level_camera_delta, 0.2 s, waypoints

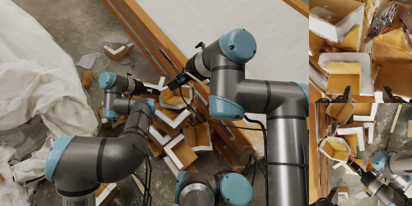R 84 629 473, -32 87 37, -76 -1 -65, 88. L -1 989 657, 65 71 28, -74 49 46, 55. Camera 1257, 0 86 51, 100 0 0

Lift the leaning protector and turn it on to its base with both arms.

L511520496499500500501
